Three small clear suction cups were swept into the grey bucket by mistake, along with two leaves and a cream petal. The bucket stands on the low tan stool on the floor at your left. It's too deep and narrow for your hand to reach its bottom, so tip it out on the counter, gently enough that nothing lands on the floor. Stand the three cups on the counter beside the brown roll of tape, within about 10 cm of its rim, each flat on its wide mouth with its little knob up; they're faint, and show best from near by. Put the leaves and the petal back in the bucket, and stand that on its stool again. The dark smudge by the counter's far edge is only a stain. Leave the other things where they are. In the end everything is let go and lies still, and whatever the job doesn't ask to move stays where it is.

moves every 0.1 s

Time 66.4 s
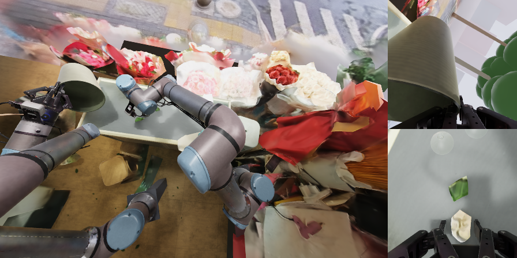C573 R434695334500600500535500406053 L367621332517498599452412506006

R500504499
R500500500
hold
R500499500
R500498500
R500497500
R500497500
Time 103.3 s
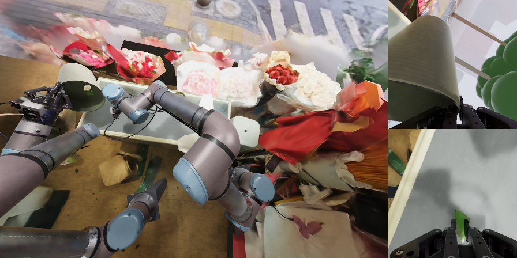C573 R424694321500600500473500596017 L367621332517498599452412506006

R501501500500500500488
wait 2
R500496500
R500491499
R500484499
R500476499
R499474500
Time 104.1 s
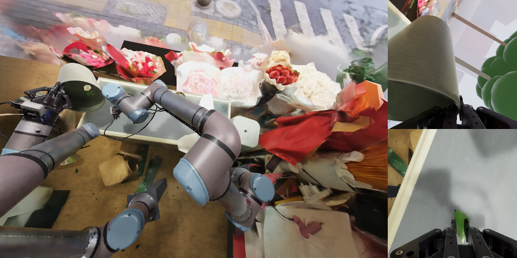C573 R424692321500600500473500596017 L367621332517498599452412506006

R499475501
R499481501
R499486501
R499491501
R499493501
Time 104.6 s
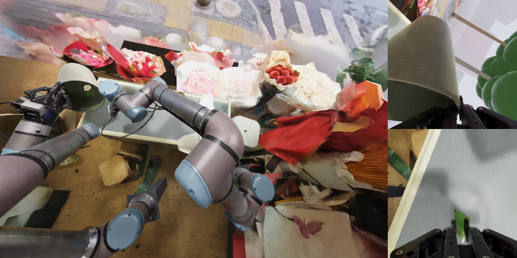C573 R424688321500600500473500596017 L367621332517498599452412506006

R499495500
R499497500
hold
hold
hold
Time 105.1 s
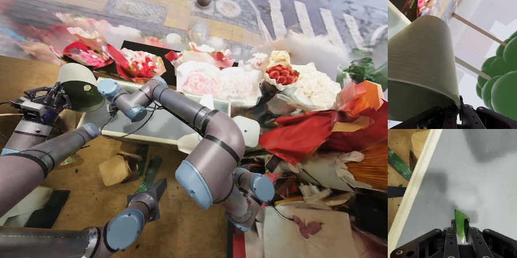C573 R424686321500600501473499596017 L367621332517498599452412506006

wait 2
R498495500502499502490
R497490500504499504490
R487472499509498510490
R478456499514497516490
R463438499520496522490
R450424498524496527490
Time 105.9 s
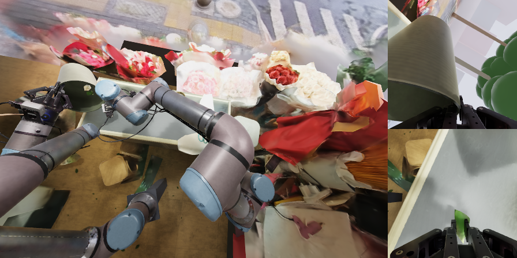C573 R418677321487599511472486595017 L367621332517498599452412506006

R440415498526496530490
R434409497528496532490
R431410498528496533490
R429413499528496533490
R431433506526496530490
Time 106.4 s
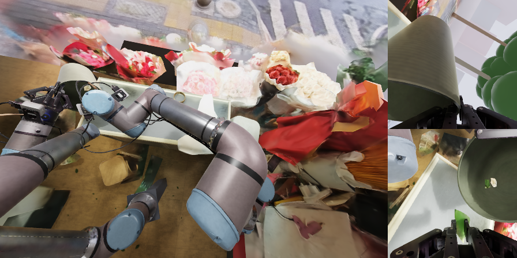C573 R399651321456582536478451584017 L367621332517498599452412506006

R433452512524496528490
R439484520518497521490
R444507526514498515490
R452522528508499509490
R458530528505499505490
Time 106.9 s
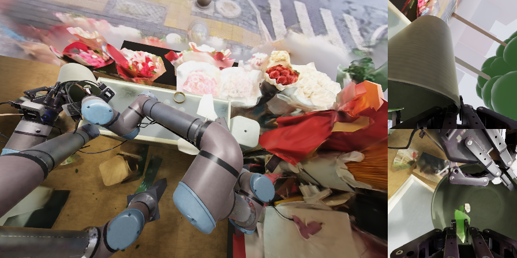C573 R381645327439563548489433573016 L367621332517498599452412506006

R468528523502500503490
R476524518
R485517512501500500516
R491511508500500500516
R496507505500500500516
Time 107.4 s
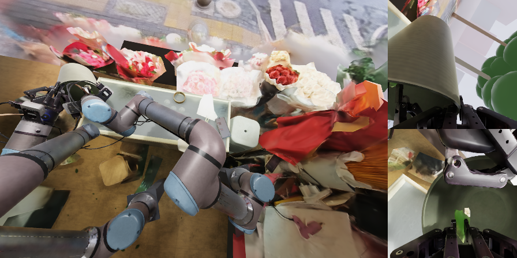C573 R373651332438561549490431572020 L367621332517498599452412506006

R499505503500500499516
R500504502500500499509
R500503501
R500503501
R500502501
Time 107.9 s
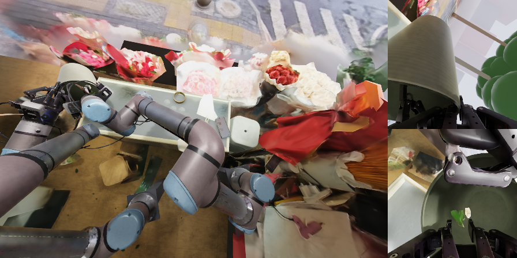C573 R373651332438561549489431572032 L367621332517498599452412506006

hold
hold
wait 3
R504496497
R507493494
R518482486
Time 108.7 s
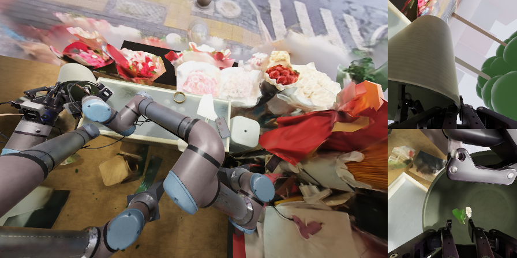C573 R374652332439562549489432572032 L367621332517498599452412506006

R527471478499500500500
R540461471498500498500
R550455466496500496500
R558454468495500495500 L498500496
R563457472494501494500 L496501493498500499495
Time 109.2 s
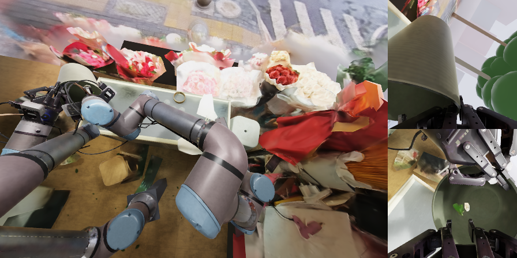C573 R386641325440565548487434574032 L366621332517498599452412506006

R562464481496501495500 L491501481495499497495
R559471488497501497500 L487502470492499495495
R547479493 L480502453487498492495
R536485496 L475503439484497490495
R523490498 L468505425480496488495
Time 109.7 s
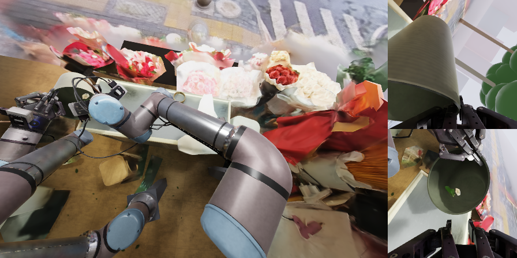C573 R401633321443568546486437576032 L362622322516507599447417514006

R514493499 L464506414477496486495
R507496499 L462506406475495485495
R504497499 L461506401474495484495
R502498499 L460506398473495483495
R501498499 L461506397473495483495
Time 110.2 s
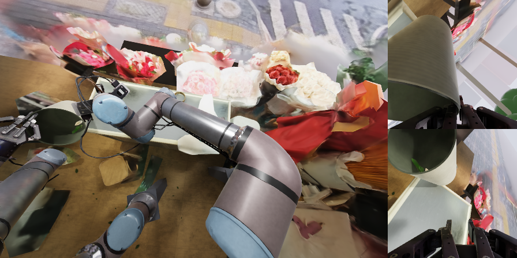C573 R404632321443568546486437576032 L349624295513530594434432531006

R501498499 L461507397473495482495
L462508397474495482495
L463514403475495483495
L465521407476496483495
L469536418479497484495
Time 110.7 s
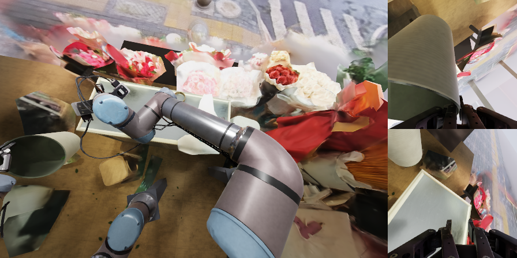C573 R404631321443568546486437576032 L337628266516552584422454543006

L472549430482498485495
L477566446486498486495
L479582459488499487495
L482594470491499488495
L483603477492500489495
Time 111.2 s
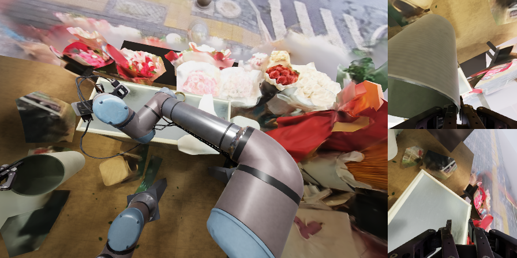C573 R404631321443568546486437576032 L329648250522562576416473547006

L484608481493500489495
L485611483494500490495
L485612484494500489495
L485612484494500490495
L485612484494500489495
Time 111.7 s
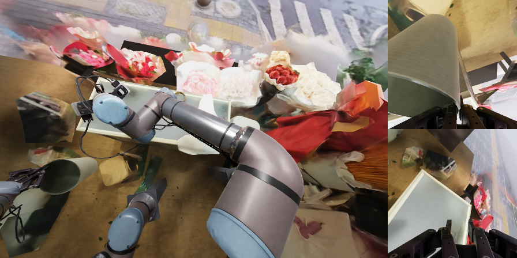C573 R404631321443568546486437576032 L325681245529564571414485549006

L485612484494500490495
L486613485494500489495
L486613485495500490495
L486613485495500490495
L486612485495500490495
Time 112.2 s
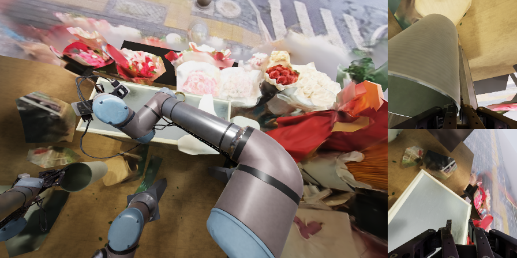C573 R404631321443568546486437576032 L320714241536564567413497549006

L488610486495500491495
L489607487495500491495
L492603490496500493495
L494599492497500494495
L496590494498500496495
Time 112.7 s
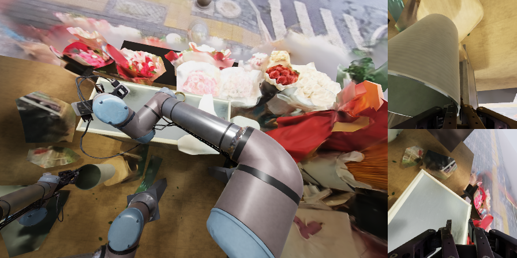C573 R404632321443568546486437576032 L316746237541564564413507549006

L498583496499500497495
L500570497
L501559498
L501544499
L501533499
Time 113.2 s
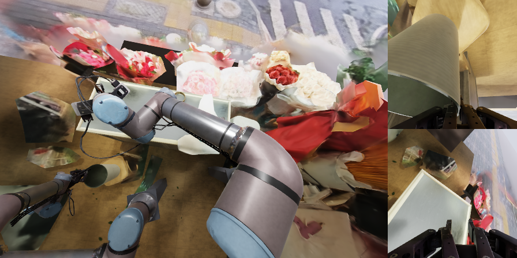C573 R404632321443568546486437576032 L316766237543564564413508549006

L501521499
L501513499
L501507499
L501504500
L501502500
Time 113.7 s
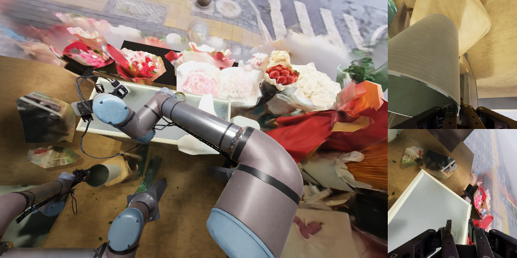C573 R404632321443568546486437576032 L316770236543564564413509549006

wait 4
L500501500
L500504501499500500495
L500510501497500500495
L500517502496500501495
L500523502495500501495
